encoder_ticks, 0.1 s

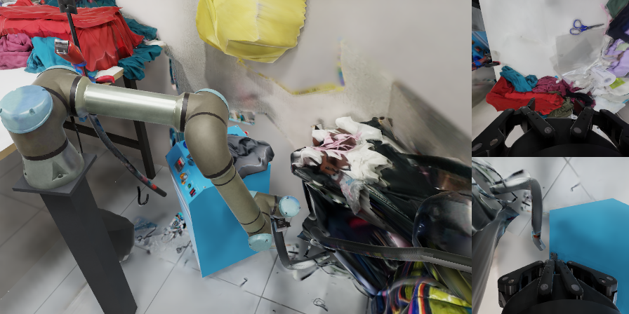R joints 6 10 56 -143 -53 -111, 360 -859 -494, 58 25 -78, -39 92 0, 0. L joints 72 -126 111 -103 -83 -14, 374 323 426, 48 -2 -88, 3 100 -1, 87. Camera -635 -864 652, 75 11 -65, 13 -99 -1
2115,2160,2687,418,1442,789,0,2869,609,3312,874,1103,1888,87

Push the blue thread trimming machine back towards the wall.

2123,2157,2680,430,1443,786,0,2869,609,3312,874,1103,1888,87
